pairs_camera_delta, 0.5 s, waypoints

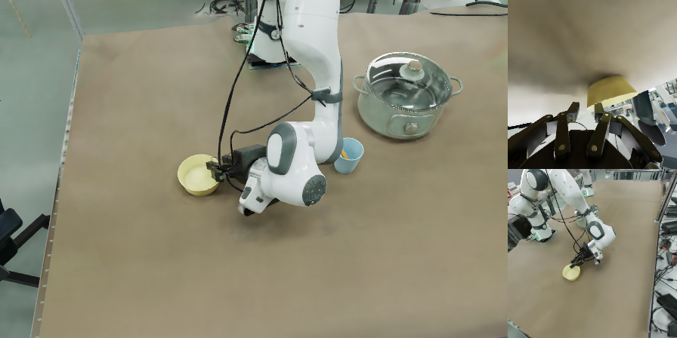R -95 -18 1163, -61 -17 77, -77 33 -54, 32. Camera 989, 0 -57 -82

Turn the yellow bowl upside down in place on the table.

position x=-6 y=-8 z=+2 rotation rx=-0.2 ry=-1.1 rz=-0.5 grip=-1
